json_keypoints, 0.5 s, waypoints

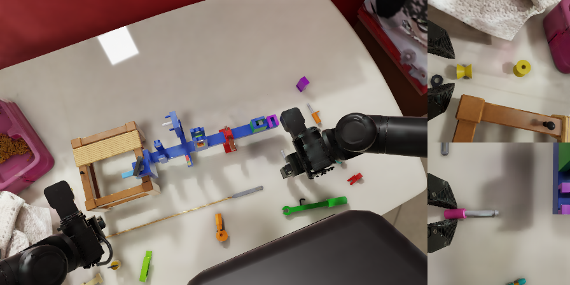R 227 -235 19, -3 0 -100, 1 -100 0, 15. L 264 357 76, 19 31 -93, 20 -94 -27, 38. Camera 168 29 942, 23 -8 -97, -33 -94 0
{"right": {"points": [230.0, -234.1, 138.9, 226.7, -217.1, 18.9, 227.2, -252.1, 19.0]}, "left": {"points": [240.3, 320.2, 187.5, 269.5, 329.8, 68.0, 257.7, 384.2, 83.5]}}

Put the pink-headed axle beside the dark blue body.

{"right": {"points": [230.0, -234.2, 139.0, 226.8, -224.6, 19.0, 227.1, -244.6, 19.0]}, "left": {"points": [243.7, 322.3, 173.4, 273.8, 332.4, 54.0, 259.6, 387.2, 69.5]}}
